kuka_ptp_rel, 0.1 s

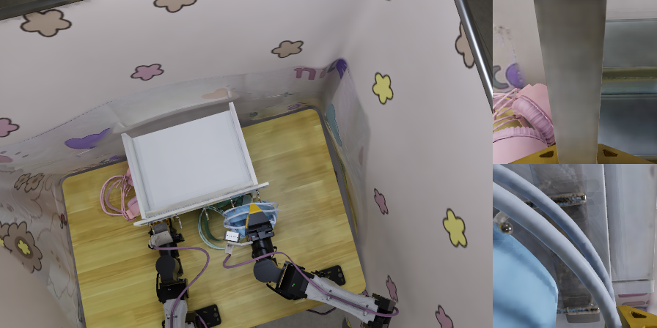R joints 52 59 54 -3 54 -77, 293 -76 353, 100 -4 -8, 8 -12 99, 36. L joints -7 65 22 32 -7 -2, 362 205 185, 98 1 -19, 1 -100 1, 12. Camera 230 -37 1442, 17 -5 -98, -29 -96 0

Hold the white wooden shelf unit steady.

R: PTP_REL {A1 -0.64, A2 0.39, A3 -0.88, A4 1.78, A5 -0.77, A6 -0.57}
R: GRIP(0.0)
L: GRIP(0.0)
